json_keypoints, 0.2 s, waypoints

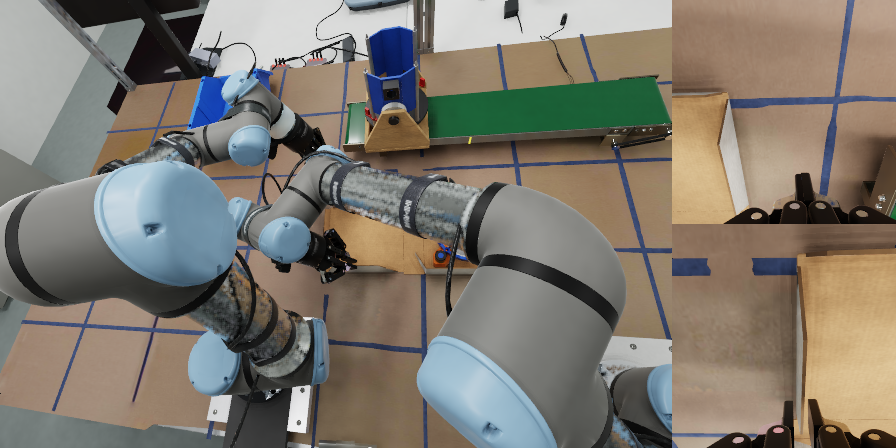R 248 165 71, 2 -55 -84, 100 4 0, 13. L 512 237 117, 1 -37 -93, 100 3 0, 0. Camera -2 2 859, 40 24 -89, 9 -97 -22
{"right": {"points": [245.2, 230.6, 171.5, 231.2, 164.3, 71.1, 264.0, 165.6, 71.1]}, "left": {"points": [510.8, 280.9, 228.2, 522.0, 237.0, 116.6, 501.6, 236.3, 116.7]}}

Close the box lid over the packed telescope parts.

{"right": {"points": [246.7, 223.6, 160.6, 223.6, 157.2, 60.2, 273.6, 158.7, 60.2]}, "left": {"points": [510.9, 281.0, 228.3, 521.9, 237.0, 116.7, 501.8, 236.4, 116.7]}}
